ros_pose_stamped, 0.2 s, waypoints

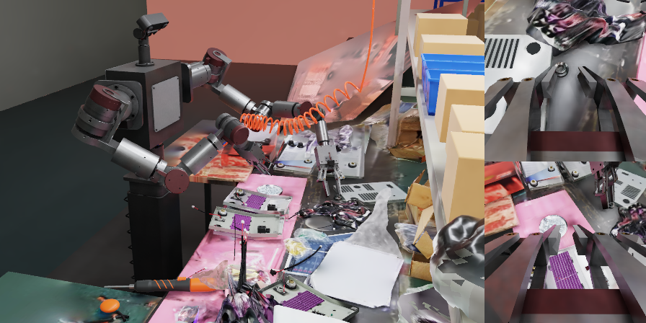R 390 99 138, 22 67 -71, 95 -31 0, 20. L 628 242 21, 33 -55 -77, -86 -52 0, 37. Camera 937 -1679 855, -32 88 -34, 94 34 0
right_pose: {position: {x: 0.3901, y: 0.0991, z: 0.1382}, orientation: {x: -0.746, y: -0.545, z: -0.310, w: 0.223}}
right_gripper: {position: 0.0203}
left_pose: {position: {x: 0.6283, y: 0.2422, z: 0.0212}, orientation: {x: 0.819, y: -0.462, z: 0.298, w: 0.166}}
left_gripper: {position: 0.0369}

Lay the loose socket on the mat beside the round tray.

right_pose: {position: {x: 0.3900, y: 0.0993, z: 0.1383}, orientation: {x: -0.746, y: -0.545, z: -0.311, w: 0.223}}
right_gripper: {position: 0.0218}
left_pose: {position: {x: 0.6347, y: 0.2297, z: 0.0221}, orientation: {x: 0.818, y: -0.463, z: 0.298, w: 0.167}}
left_gripper: {position: 0.0377}
